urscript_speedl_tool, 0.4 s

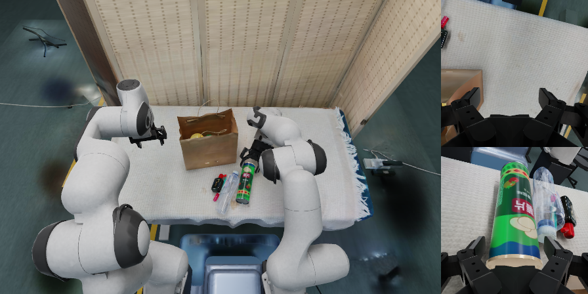R 163 1162 624, -39 58 -71, -91 -36 20, 79. L -278 875 583, 0 100 -1, -98 -1 -18, 79. Camera 1205, 1 84 55, 100 -1 0

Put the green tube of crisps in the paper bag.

speedl(in_tool([-0.013, -0.001, 0.012, 0.01, 0.00, 0.00]), a=5) # right
rq_move(139) # right
speedl(in_tool([0.000, 0.000, 0.000, 0.00, 0.00, 0.00]), a=5) # left
rq_move(18) # left
